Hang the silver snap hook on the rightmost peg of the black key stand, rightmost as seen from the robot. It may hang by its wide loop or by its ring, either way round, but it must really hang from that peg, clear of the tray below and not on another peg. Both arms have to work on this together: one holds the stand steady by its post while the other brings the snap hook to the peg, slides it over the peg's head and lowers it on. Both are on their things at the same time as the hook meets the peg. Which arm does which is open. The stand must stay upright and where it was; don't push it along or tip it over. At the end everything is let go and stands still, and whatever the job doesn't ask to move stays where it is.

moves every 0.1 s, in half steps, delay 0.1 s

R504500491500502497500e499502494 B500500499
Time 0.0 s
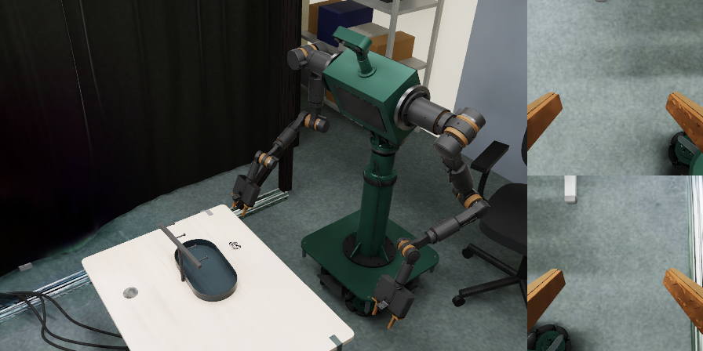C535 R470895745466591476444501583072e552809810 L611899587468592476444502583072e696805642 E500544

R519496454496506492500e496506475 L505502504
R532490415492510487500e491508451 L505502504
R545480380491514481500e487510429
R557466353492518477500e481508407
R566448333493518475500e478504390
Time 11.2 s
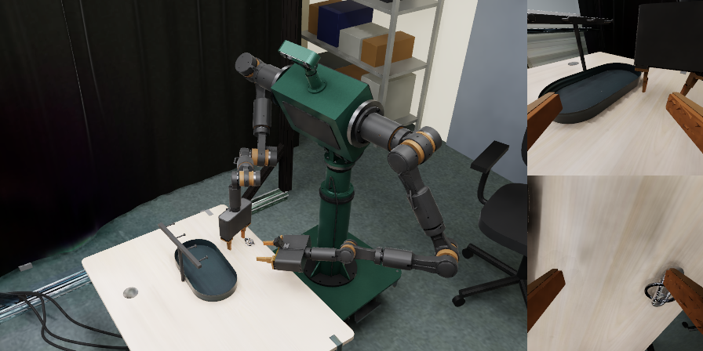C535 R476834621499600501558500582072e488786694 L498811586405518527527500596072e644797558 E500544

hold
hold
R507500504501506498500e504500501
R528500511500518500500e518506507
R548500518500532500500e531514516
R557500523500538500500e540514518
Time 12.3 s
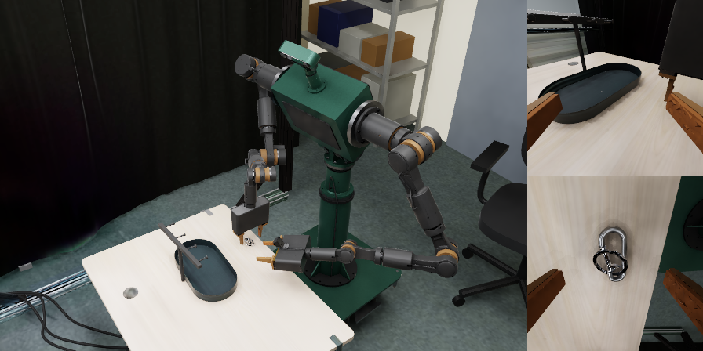C535 R489834626499600501581500559072e497789698 L498811586405518527527500596072e644797558 E500544

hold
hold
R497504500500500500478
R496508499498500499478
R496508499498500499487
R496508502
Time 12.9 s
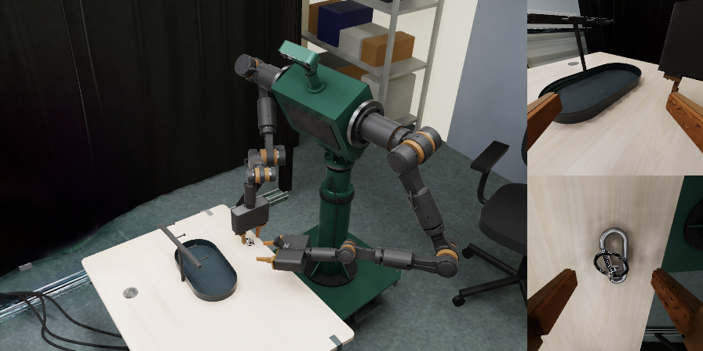C535 R489834626499600500581501559054e497789698 L498811586405518527527500596072e644797558 E500544

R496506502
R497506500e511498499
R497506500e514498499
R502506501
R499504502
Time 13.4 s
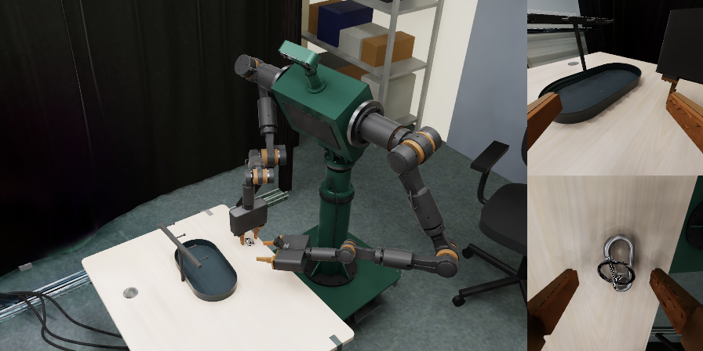C535 R488836626499600500581501559052e498790699 L498811586405518527527500596072e644797558 E500544

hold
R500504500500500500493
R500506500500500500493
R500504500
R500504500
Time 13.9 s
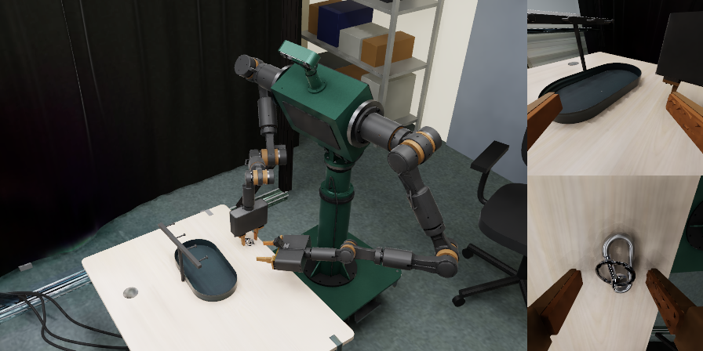C535 R488837626500600500581500559046e498790699 L498811586405518527527500596072e644797558 E500544

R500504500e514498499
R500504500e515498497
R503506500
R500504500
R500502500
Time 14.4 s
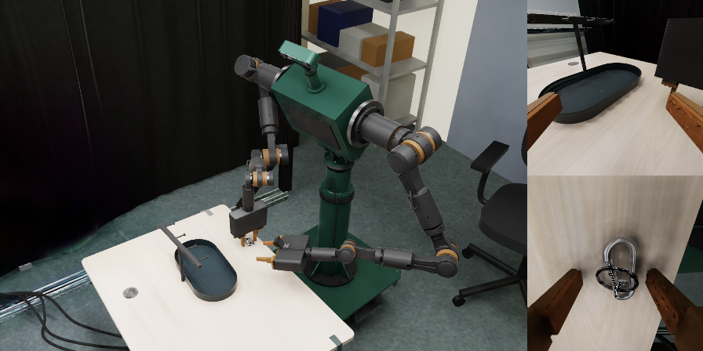C535 R487838626500600500581501558046e500790699 L498811586405518527527500596072e644797558 E500544

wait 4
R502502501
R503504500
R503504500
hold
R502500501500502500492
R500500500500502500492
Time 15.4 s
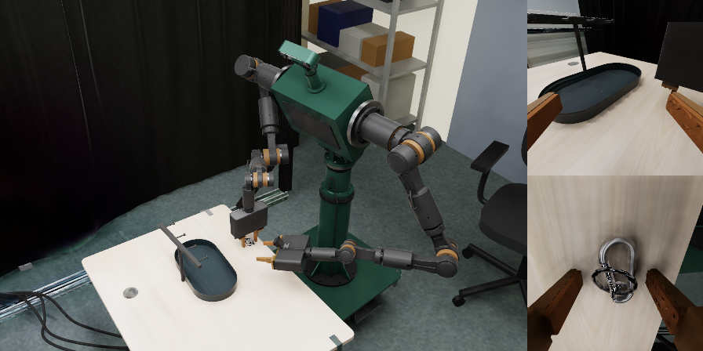C535 R488839626500600500581500558044e500790699 L498811586405518527527500596072e644797558 E500544

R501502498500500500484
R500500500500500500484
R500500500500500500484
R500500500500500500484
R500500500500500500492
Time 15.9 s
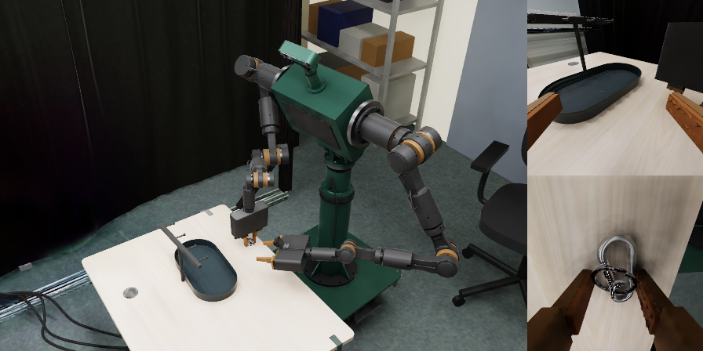C535 R488839626500600500581500559029e500790699 L498811586405518527527500596072e644797558 E500544

R500500500500500500492
R500500500500500500492
hold
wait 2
R500488500
R500476500
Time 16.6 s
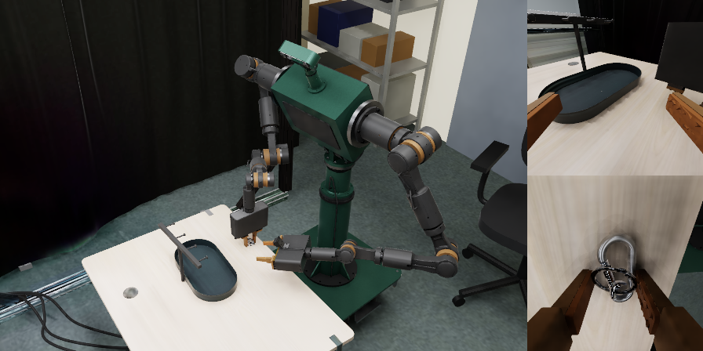C535 R488839626500600500581500559029e500790699 L498811586405518527527500596072e644797558 E500544

R500474500
R501476498
R501488498
hold
hold
